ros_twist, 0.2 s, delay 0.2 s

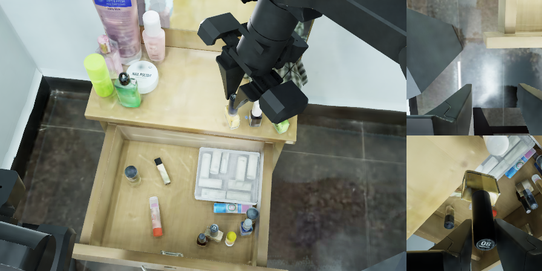R 266 -60 111, -22 24 -95, -74 -67 0, 13. L 2 201 100, 14 1 -99, 1 -100 -1, 32. Camera -75 -60 684, 43 6 -90, 14 -99 0

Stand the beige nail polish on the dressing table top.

right_twist: {linear: {x: 0.022, y: 0.001, z: -0.022}, angular: {x: 0.02, y: 0.02, z: -0.20}}
right_gripper: {position: 0.006}
left_twist: {linear: {x: 0.000, y: 0.000, z: 0.000}, angular: {x: 0.00, y: 0.00, z: 0.00}}
left_gripper: {position: 0.033}
